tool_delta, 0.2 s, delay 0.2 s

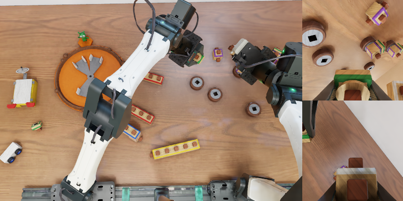R 262 670 378, -38 49 78, 59 -52 62, 31. L 150 739 401, 61 79 6, 54 -48 69, 30. Camera 887, 0 95 32, 100 0 0

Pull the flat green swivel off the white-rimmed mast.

R505501499499500500469 L542397548559538524470
